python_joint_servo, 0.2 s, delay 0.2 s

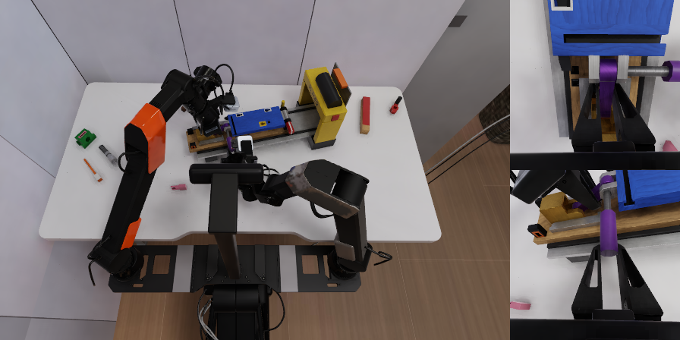R joints 63 110 -49 -32 -40 35, 296 13 97, 86 31 -41, 22 -94 -25, 16. L joints -31 137 -141 75 -14 42, 381 53 83, 8 -35 -94, -97 -25 1, 12. Camera -178 -37 896, 46 -2 -89, -1 -100 2
right.servo_j([1.101, 1.928, -0.862, -0.554, -0.691, 0.605])
right.gripper.move(0.016)
left.servo_j([-0.549, 2.394, -2.456, 1.310, -0.244, 0.741])
left.gripper.move(0.012)

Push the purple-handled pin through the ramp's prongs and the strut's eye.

right.servo_j([1.091, 1.936, -0.869, -0.566, -0.683, 0.603])
right.gripper.move(0.000)
left.servo_j([-0.548, 2.397, -2.454, 1.312, -0.254, 0.739])
left.gripper.move(0.000)
